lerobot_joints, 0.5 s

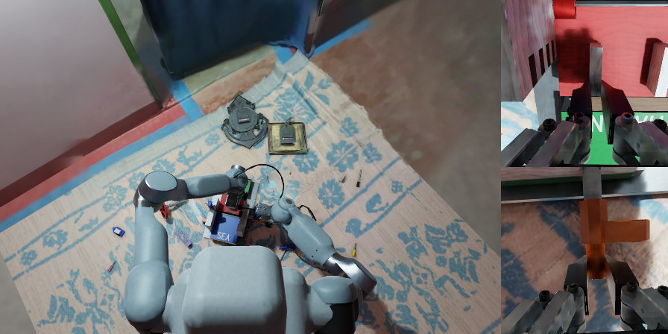R joints -53 65 -15 85 -28 -42 -53, 339 -80 45, 6 23 -97, 97 -23 1, 16. L joints -4 -77 91 -65 39 -29 41, 428 38 68, -1 -1 -100, 23 97 -1, 9. Camera 48 -24 1555, 35 0 -94, 0 -100 0
{"right_j1.pos": -53.0, "right_j2.pos": 64.6, "right_j3.pos": -14.6, "right_j4.pos": 84.6, "right_j5.pos": -28.4, "right_j6.pos": -41.6, "right_j7.pos": -53.4, "right_grip.pos": 16, "left_j1.pos": -4.1, "left_j2.pos": -77.4, "left_j3.pos": 91.2, "left_j4.pos": -65.3, "left_j5.pos": 39.1, "left_j6.pos": -28.8, "left_j7.pos": 41.1, "left_grip.pos": 9}

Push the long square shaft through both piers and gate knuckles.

{"right_j1.pos": -55.0, "right_j2.pos": 67.9, "right_j3.pos": -10.4, "right_j4.pos": 84.0, "right_j5.pos": -34.4, "right_j6.pos": -40.5, "right_j7.pos": -57.0, "right_grip.pos": 11, "left_j1.pos": -4.1, "left_j2.pos": -77.4, "left_j3.pos": 91.2, "left_j4.pos": -65.3, "left_j5.pos": 39.1, "left_j6.pos": -28.8, "left_j7.pos": 41.1, "left_grip.pos": 0}
